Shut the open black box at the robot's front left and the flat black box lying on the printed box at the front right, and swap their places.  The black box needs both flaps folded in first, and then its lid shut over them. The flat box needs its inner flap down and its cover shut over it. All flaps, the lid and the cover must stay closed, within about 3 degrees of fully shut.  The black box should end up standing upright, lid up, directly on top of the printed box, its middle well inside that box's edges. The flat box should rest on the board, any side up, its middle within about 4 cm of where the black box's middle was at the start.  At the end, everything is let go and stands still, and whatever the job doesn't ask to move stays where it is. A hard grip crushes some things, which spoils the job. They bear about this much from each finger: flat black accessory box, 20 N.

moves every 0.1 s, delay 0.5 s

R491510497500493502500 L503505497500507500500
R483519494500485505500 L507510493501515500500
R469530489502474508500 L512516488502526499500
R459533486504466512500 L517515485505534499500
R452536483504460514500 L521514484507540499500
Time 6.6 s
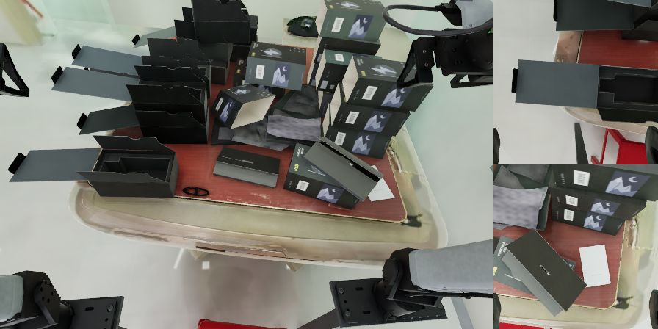C552 R579564350496587550600501506098 L402567336499590544599496510098

R449536484505458515500 L523514485507543499500
R450540486506458515500 L524515485508545498500
R451543485507460515500 L525516483508546498500
R464540489506470512500 L525516482508546498500
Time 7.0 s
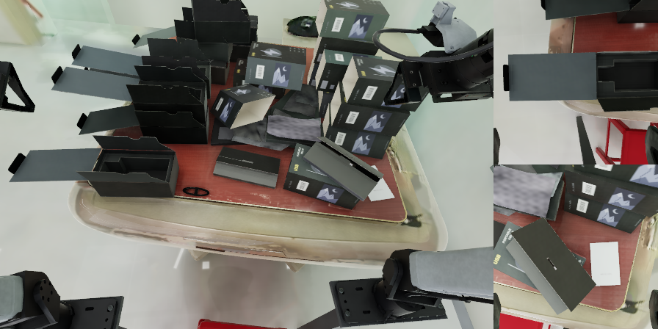C552 R575574348486588546598506519098 L403573333506591540600495497098

R476535493506481508500 L524516483509546498500
R486517497505489506500 L523516484510546498500
R490505497503494505500 L522518484509545497500
R492496500503496504500 L521520484508544496500
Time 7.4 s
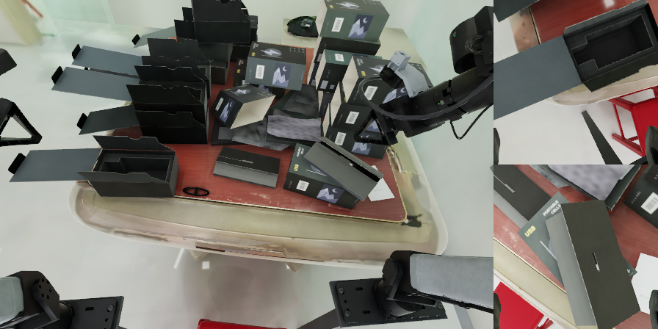C552 R562590343459585534583518553098 L407581328523591535591493460098

R493495500503497503500 L520521484508544496500
R493495500503497503500 L522524483508544496500
R494495500503497503500 L524526481508543496500
R495496500502498503500 L527527483506533496500
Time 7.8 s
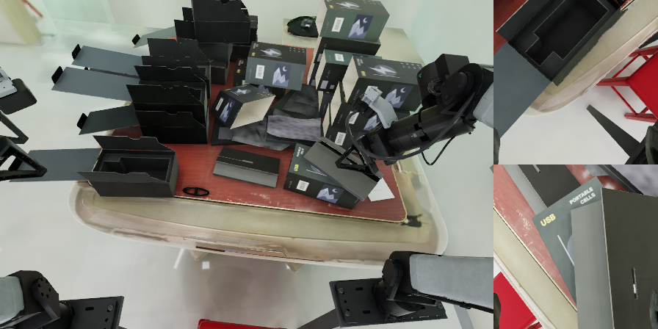C552 R557602340448581528570521568098 L414588321540589522561493421098

R496497500502498502500 L526526486505523497500
R498498500 L518516492505512498500
L511504495504505498500
L505498500504502499500
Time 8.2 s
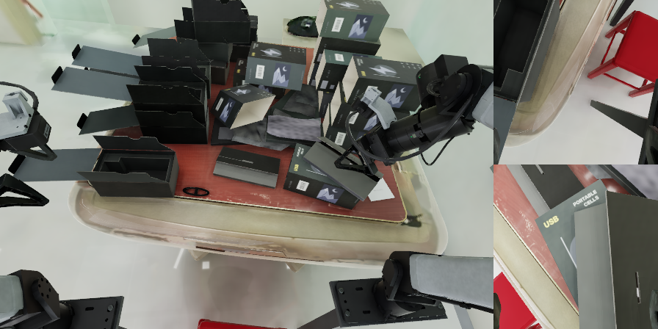C552 R556602340447580528569521569098 L419596317547588508528494404098

L504497501504501498500
L504497501504501498500
L504497501504501498500
L504498501503501498500
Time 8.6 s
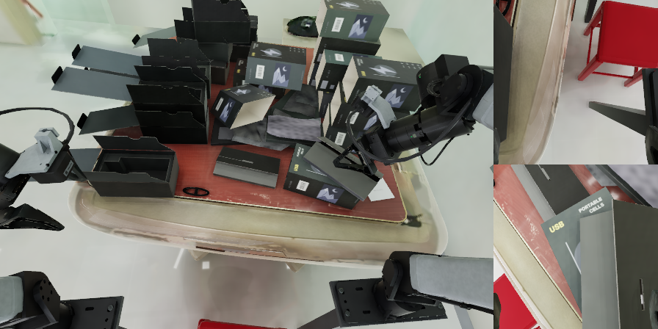C552 R555601340445579529567521571098 L426604312550586497504494400098

L503498501
L502499501
hold
hold
